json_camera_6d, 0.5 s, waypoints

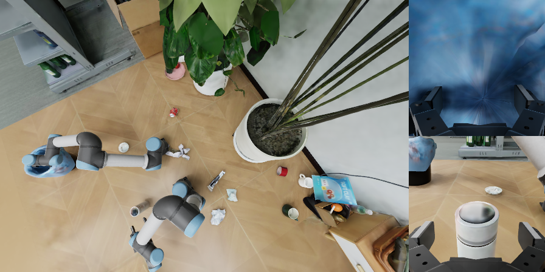R -456 600 1082, -55 -72 42, 82 -55 13, 85. L -1221 221 1326, -16 22 96, -1 -98 22, 70. Camera 1437, 0 -22 -97
{"right": {"position": [-0.456, 0.600, 1.082], "rotation": [-0.141, -0.419, -0.897, 0.823, -0.554, 0.129], "gripper": 0.085}, "left": {"position": [-1.221, 0.221, 1.326], "rotation": [-0.986, -0.030, -0.161, -0.006, -0.976, 0.219], "gripper": 0.070}}

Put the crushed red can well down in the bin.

{"right": {"position": [-0.456, 0.600, 1.082], "rotation": [-0.140, -0.419, -0.897, 0.822, -0.554, 0.130], "gripper": 0.085}, "left": {"position": [-1.200, 0.179, 1.143], "rotation": [-0.995, -0.016, -0.101, -0.006, -0.976, 0.219], "gripper": 0.070}}
